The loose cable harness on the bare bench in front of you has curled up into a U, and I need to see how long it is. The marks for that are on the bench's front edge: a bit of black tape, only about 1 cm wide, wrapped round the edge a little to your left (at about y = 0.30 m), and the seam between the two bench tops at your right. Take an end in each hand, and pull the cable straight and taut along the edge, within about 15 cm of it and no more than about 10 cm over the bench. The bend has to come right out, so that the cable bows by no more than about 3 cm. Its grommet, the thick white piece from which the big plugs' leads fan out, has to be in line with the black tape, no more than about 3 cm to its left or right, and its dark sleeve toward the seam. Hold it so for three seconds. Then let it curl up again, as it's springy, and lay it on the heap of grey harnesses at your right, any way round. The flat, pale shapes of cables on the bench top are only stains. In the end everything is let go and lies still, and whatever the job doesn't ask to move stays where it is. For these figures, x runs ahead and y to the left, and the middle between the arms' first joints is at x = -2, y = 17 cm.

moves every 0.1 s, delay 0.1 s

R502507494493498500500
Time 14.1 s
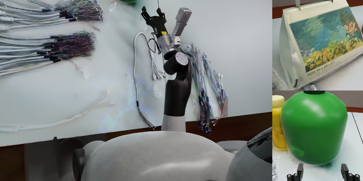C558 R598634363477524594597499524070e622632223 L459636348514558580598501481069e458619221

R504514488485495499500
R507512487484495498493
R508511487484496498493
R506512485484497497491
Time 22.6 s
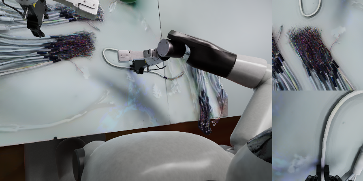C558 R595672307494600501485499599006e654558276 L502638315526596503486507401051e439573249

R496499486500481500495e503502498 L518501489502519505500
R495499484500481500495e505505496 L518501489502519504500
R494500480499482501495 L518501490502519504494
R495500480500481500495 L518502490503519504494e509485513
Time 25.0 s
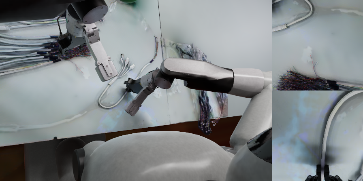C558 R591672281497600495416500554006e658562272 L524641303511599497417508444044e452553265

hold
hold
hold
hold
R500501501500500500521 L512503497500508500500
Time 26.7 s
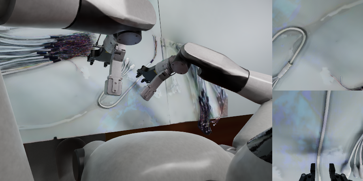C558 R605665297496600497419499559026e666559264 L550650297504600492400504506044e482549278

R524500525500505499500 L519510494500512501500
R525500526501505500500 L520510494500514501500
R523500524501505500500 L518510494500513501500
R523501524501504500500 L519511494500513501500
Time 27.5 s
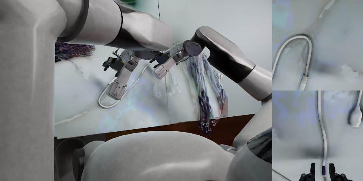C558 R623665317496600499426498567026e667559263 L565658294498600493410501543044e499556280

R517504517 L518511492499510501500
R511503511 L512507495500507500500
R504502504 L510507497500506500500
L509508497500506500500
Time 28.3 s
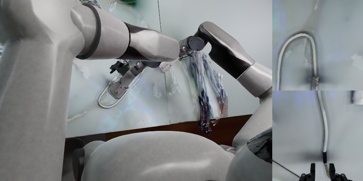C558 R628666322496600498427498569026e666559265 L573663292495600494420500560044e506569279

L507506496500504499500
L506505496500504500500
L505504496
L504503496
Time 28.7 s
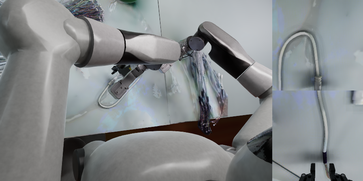C558 R628666322496600498427498569026e666559265 L575665291494600494423499564044e507576278

hold
hold
hold
R499501501 L498502498
R498502501 L497503497500501500500
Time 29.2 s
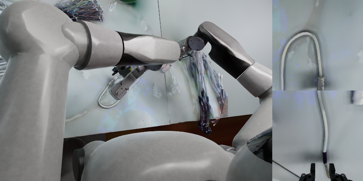C558 R628666322496600498427498569026e665559265 L576665291495600494423500564044e507578277

R498502501 L496504497e500488503
R498503501500499499500 L495505496e501485504
R498504501 L494503500501501501500
R498504501 L496503498
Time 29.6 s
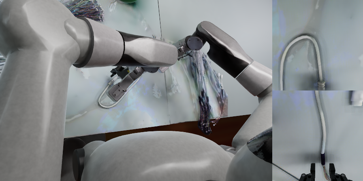C558 R626667322497600498427499568026e664560266 L574667289495600494424500565044e506575278

R500505500499500499500 L497505499
R500506500 L497507499
R500505499 L498507498
R500506499 L498507500
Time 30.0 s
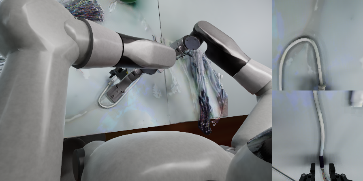C558 R626669322497600498427500568026e663561267 L574669288495600494424500565044e506576278

R501507500 L498508501
R502507499 L499507500
R502507499 L499506499
R502507499 L500507499
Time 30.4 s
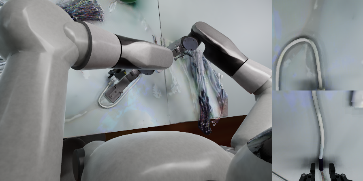C558 R626671323497600498427499568026e663561268 L574671289495600494424500565044e506577277

R502507499 L500506500
R502506499 L500505499
R501505498 L500505499
R500500500 L500500500
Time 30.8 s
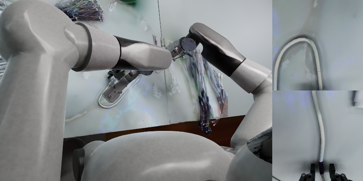C558 R626674323497600498427499568026e662562269 L574673289495600494424500565044e507579277

R500500500 L500500500
hold
hold
R501502500
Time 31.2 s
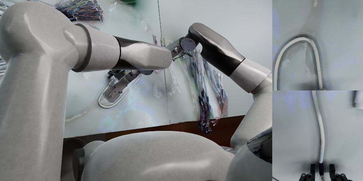C558 R625674322497600497427500568026e662562269 L574673289495600494424500565044e507579277

R501503500
R501504499
R500500500
hold
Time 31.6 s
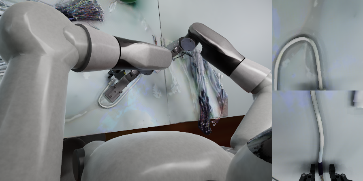C558 R625674323497600498427500568026e662562269 L574673289495600494424500565044e507579277

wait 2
R500501500500500500474 L500500500500500500460
R500501500500500500474 L500501500500500500460
R500501500500500500486 L500500500500500500470
R500500500500500500494 L500499500500500500487
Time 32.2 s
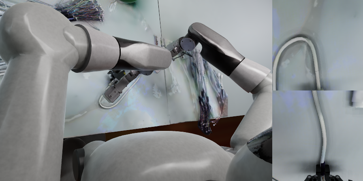C558 R625674323497600497427500568007e661562269 L574673289495600494424500565014e507580277

R500500500500500500494 L500499500500500500487
R500500500500500500494 L500500500500500500487
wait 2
R502493493500502500494 L493491495500492501490
R504486486500504500494 L487483489500484501490
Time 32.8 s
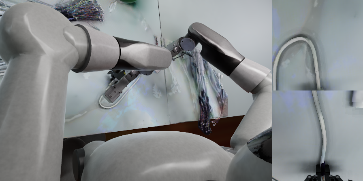C558 R626673322498600497427500569007e663562268 L573672287494600493421500561014e505578277

R505484484500505501494 L483483490501481501490
R505485485500505501494 L482485490501481502490e482476507
R505489484500505500494 L483489489500482502490e486474506
R505491484500505500494 L481492494501483502490
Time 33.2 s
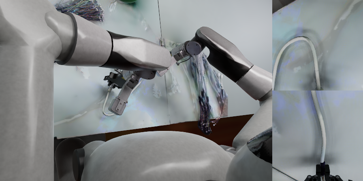C558 R628668316497600497432500573007e667560262 L568666282495599491408499539014e498574279

R505492483500505500494 L480495491500482502490
R505493484500505500494 L481495489500481502490e485483502
R505494484500504501494 L483495488499481501490e488479502
R505494484500504501494 L481495492500482502490
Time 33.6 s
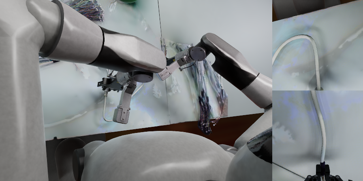C558 R630665309497600497438500578007e672559256 L561664277495599489401496512014e492568279

R505494484500505500494 L482496491500481502490
R504494484500505500494 L482496489499481502490
R504495483500505500494 L483496489499481501490e486485499
R505496483500505500494 L483497490499481501490e487482499
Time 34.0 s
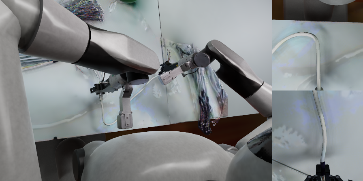C558 R632663302497600497444500583007e676559247 L554662271497599485402494480014e484565279

R505496483500504501494 L481498494500482502490
R505497484500504501494 L482499492499481502490
R505498484500505500494 L482499491499481501490
R504498483500505500494 L484499490499481500490e481495495
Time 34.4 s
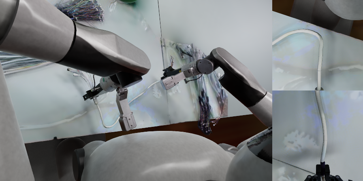C558 R635662296496600498450500587007e679560240 L546661268498599484411491454014e477561277

R504498483500505500494 L483500491498481501490e481495494
R504499483500505500494 L481500495499482502490
R504500483500505501494 L483501495499481500490
R504500483500505501494 L484501493498481500490
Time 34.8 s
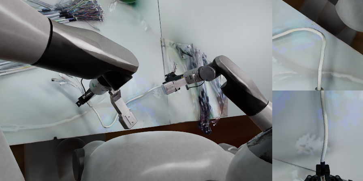C558 R636662289496600498457500590007e681562232 L540661264502598482427489432014e468562274

R504499483500505500494 L483500493498480500490
R504499483500504500494 L483500494499480500490
R504500483500504500494 L483501494498481500490
R504500482500505500494 L484501494498481500490
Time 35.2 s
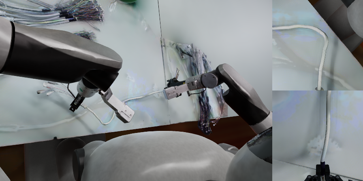C558 R638662283496600499462500593007e682563224 L534661262507598481447488416014e458565269

R504500482499505501494 L483500495498480500490
R504500482499505501494 L483500494498481499490
R504500483500505500494 L483501494498481499490
R504499483500505500494e499494481 L483501493498480500490
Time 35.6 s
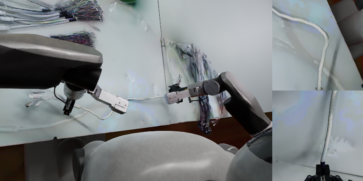C558 R641662276495600498469500595007e682564216 L527661259513597481472486405014e448569260

R504499485500504500494e499492484 L484501494498482500490
R504501484499503500494 L486501494499485499490
R503500488500503500494 L488501495499487500490
R502500494 L493501496499493500490e494496493
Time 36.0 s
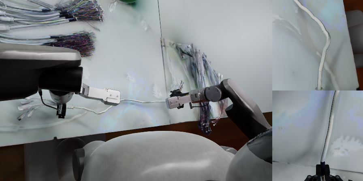C558 R642662270495600498475500597007e682563209 L521661257518597484497484401014e439572249

R502500496500501500494 L495501497499495500490e496493496
R502499495500502500494 L492500498500494501490
R502499493e499492495 L491500497500492500490
R502499493500502500494e499491496 L492501496499492500490
